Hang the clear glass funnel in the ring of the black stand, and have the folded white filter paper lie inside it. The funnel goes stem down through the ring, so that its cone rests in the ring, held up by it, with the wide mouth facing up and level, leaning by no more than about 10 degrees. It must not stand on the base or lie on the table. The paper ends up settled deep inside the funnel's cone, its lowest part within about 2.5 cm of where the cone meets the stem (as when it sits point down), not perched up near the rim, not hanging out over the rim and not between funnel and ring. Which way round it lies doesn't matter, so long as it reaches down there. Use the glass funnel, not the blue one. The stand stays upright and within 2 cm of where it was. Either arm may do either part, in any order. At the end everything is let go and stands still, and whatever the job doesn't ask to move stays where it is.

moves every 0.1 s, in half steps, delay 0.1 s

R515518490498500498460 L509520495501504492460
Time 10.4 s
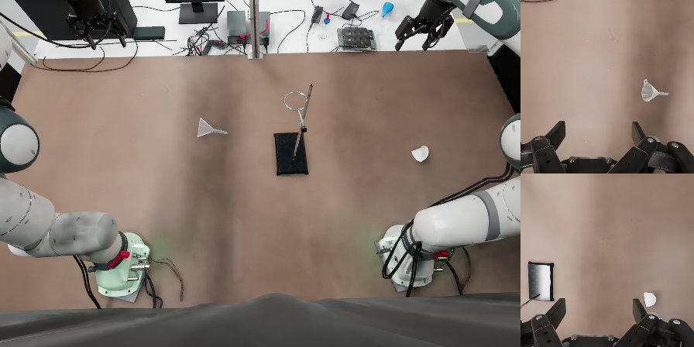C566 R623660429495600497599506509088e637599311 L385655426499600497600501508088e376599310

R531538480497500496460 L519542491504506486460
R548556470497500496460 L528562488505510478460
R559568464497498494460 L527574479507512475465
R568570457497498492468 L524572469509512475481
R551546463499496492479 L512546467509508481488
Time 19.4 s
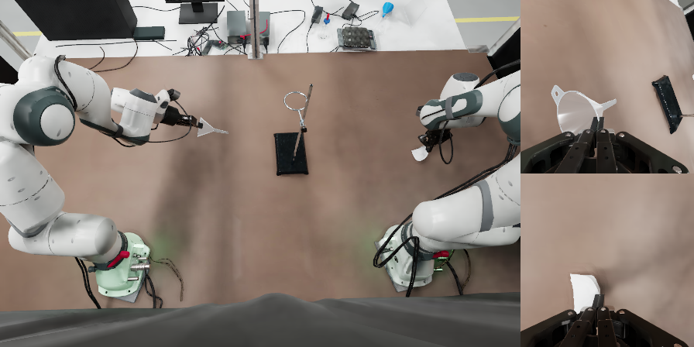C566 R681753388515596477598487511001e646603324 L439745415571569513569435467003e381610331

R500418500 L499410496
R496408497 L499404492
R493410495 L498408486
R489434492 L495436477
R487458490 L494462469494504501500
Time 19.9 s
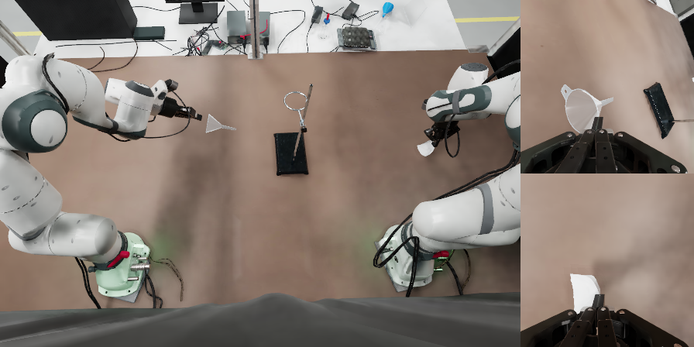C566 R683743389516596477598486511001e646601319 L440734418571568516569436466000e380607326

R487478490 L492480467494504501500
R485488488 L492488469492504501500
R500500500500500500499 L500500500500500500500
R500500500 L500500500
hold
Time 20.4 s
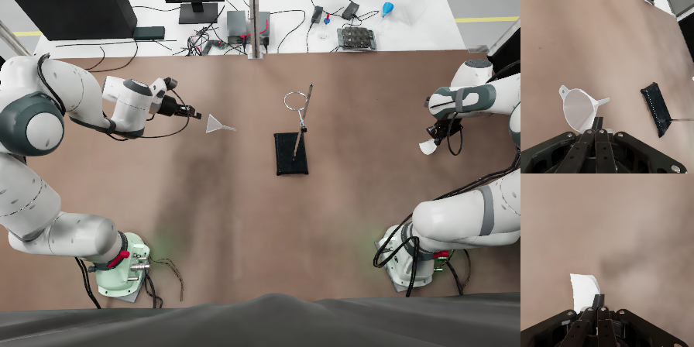C566 R683740389516596477598486511001e646600316 L440732417572568516569436465000e380605324

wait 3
L508524503498504502533
L517550506494508501533
L533568510494510501531
L546580516494510501518
L546572518496508503500
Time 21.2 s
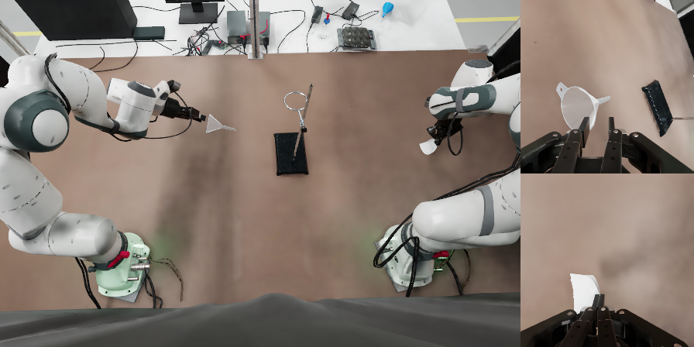C566 R683740389516596477598486511001e646600316 L443738417572568513568435465031e381608327

L542556518
L526532516
L512512514
L503500510
L497496508
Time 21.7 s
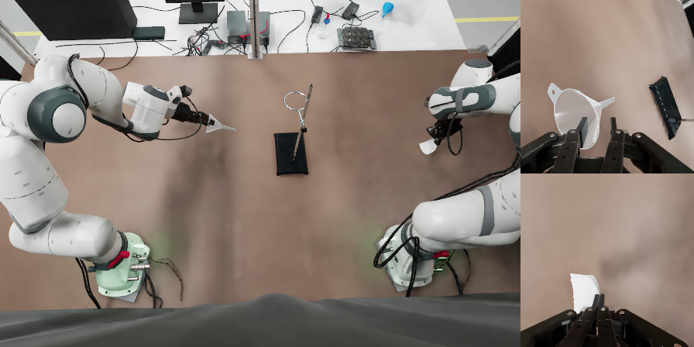C566 R683740389516596477598486511001e646600316 L449747419571569510568435465033e384614336

L497496506502500500466
L497496504502500500466
L497496504502500500468
L497496504500500500486
hold
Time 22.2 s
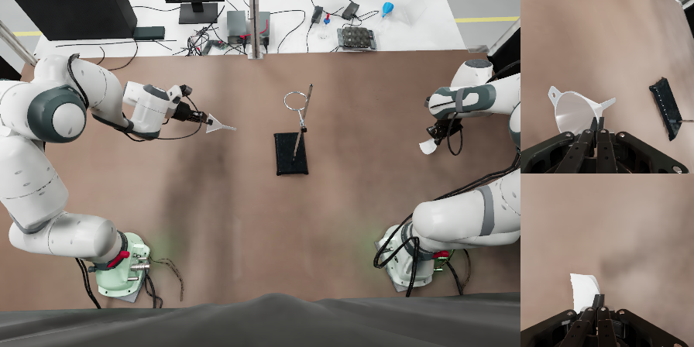C566 R683740389516596477598486511001e646600316 L449746419571569510568436464003e384614336

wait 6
L498482500
L498464500
L498436500
L497410496
L497406492
L496412485
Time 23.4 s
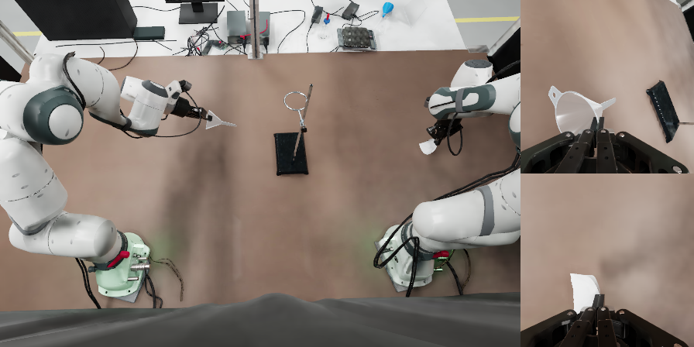C566 R683740389516596477598486511001e646600316 L449740422571570511568436464003e383612333

L495442477
L492468471
L490486470
L492492471
L491492475
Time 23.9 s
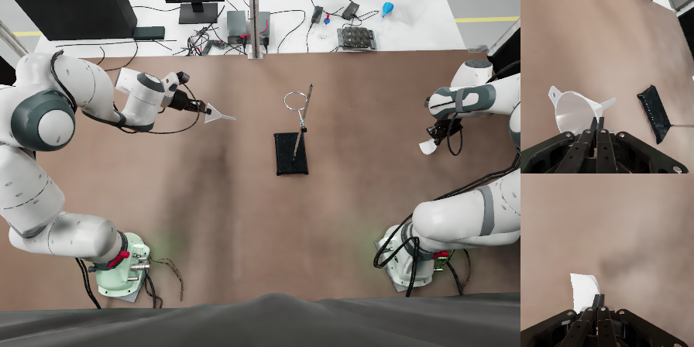C566 R683740389516596477598486511001e646600316 L450732423571569512568437464003e383609328

L493490475
L493490477
L493490477
L493488477
L493488477
L493488477
L493488477
L493488477
L492488481
L492490485
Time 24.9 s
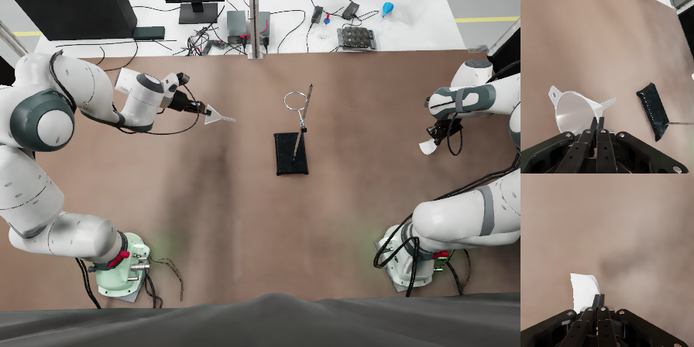C566 R683740389516596477598486511001e646600316 L450732421571569511568436464003e383608328

L495492491
L497496496
hold
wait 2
R486490500500500502499 L506488497506506501497
R474480500499502504499 L513476496514512504497
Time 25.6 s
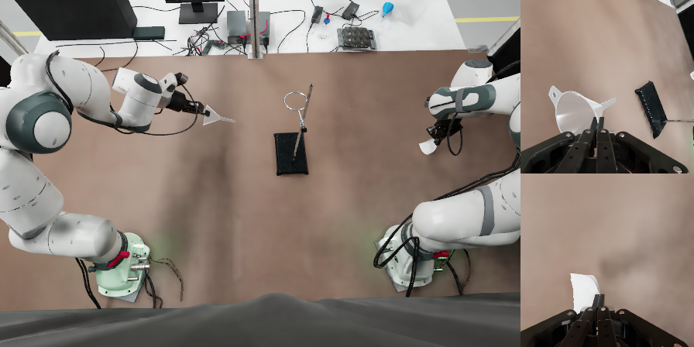C566 R683740389516596477598486511001e645600315 L449731420571569510568436464003e382607326

R455468502501502508499 L525454491524522505497
R437460500498502512499 L536438489533532508497
R419450499500504516499 L543428484539538509497
R407444498500504518499 L545426482541540512497
R404442497499504520499 L543428482541540512497
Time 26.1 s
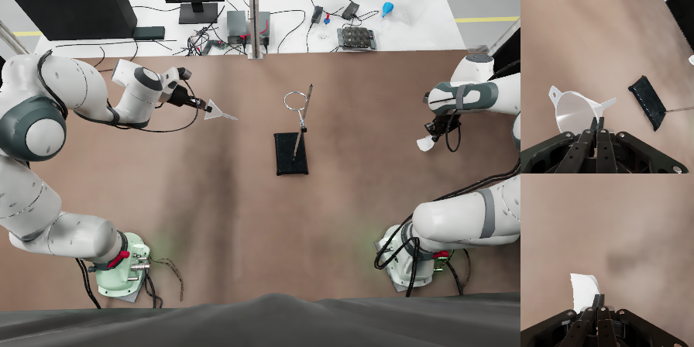C566 R677735390513597478599489511001e644599311 L453722419570571509563444446003e383604321

R402440497499504520499 L543430482541540512497
R404442497499502520499 L543432484541540512497
R403442499499502520499 L542432486541540510497
R403442499499502520499 L542432487541540510497
R403440501497502520499 L542432487541542510497
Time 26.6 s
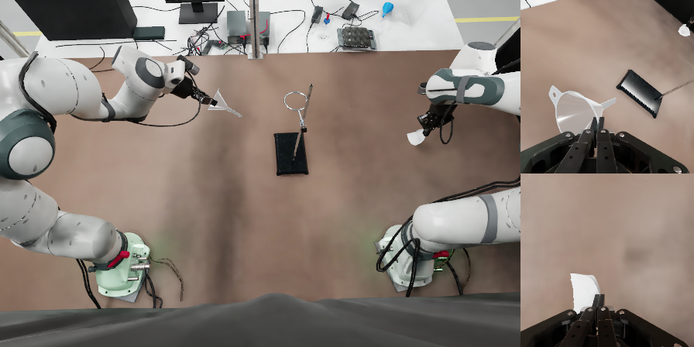C566 R661724391504598479600497509001e642597302 L460708416567574509551464422003e383601312

R403438503497504522499 L544430490541542510497
R402436507497504522499 L546428490541544510497
R404436509499504520499 L549424493541544510497
R404434511499504520499 L551422495539544509497
R402434511497504520499 L553422497539544507497
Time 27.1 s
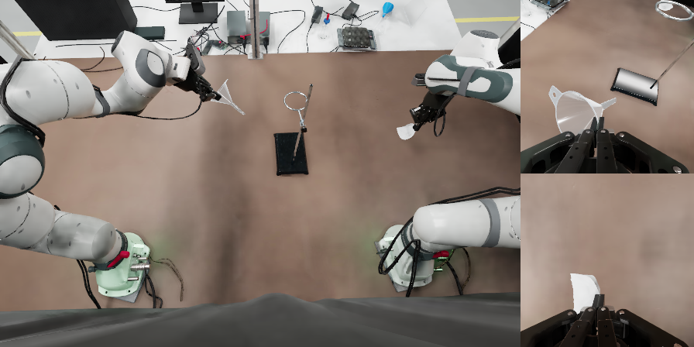C566 R647714390494598480599507508001e641597295 L466695412563577510530487406003e383598304

R400434509497504520499 L555422499537544507497
R400434511497504520499 L555422499537546507497
R400434511497504520499 L555422499537546507497
R400432511497504520499 L557420500537546507497
R398432508497504520499 L557420498537546507497
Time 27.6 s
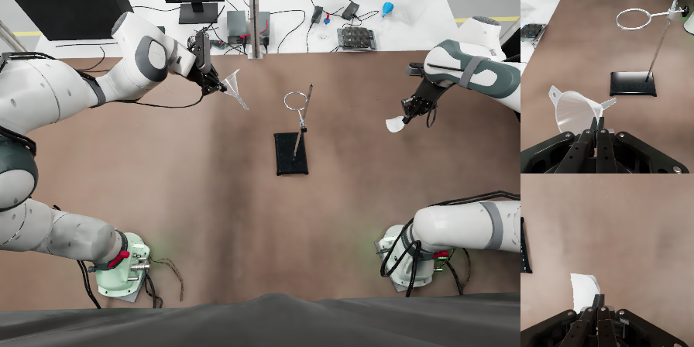C566 R632703391485597481598516507001e641597290 L473682410560579511505510401003e383597299

R398432508497504520499 L557420498535548507497
R398432508497504522499 L557420498535548507497
R398430508497504522499 L559418500535548507497
R398430508497504522499 L559418500535548507497
R398430508495504520499 L561420498533548507497
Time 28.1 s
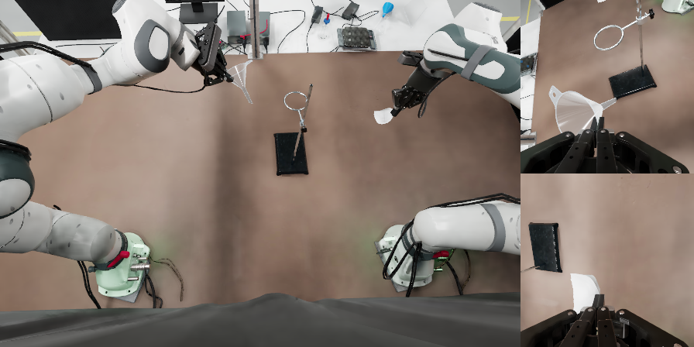C566 R617693392476595483597526505001e641597287 L479668407557581511477529407003e384597296

R396430508495502520499 L563422496533550507497
R396432508495502520499 L567426497533550507497
R398432510497502520499 L571428495533550507497
R404438509495502520499 L577434496531550506497
R412442506495502520499 L583440497531552506497
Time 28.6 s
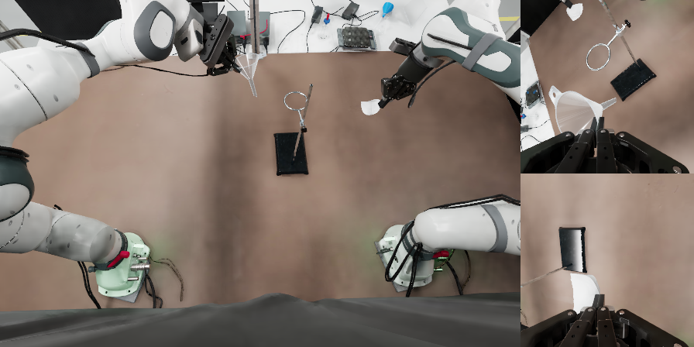C566 R602682393467593484594534504001e641597287 L487655404554583512451543424003e384597296

R423448506496502518499 L591448498529552506497
R431454505496502516499 L601456499530552504497
R445464503494500511499 L611468499528554504497
R457474502495500509499 L617476498526552503497
R466480501495500509499 L598484505518540500497
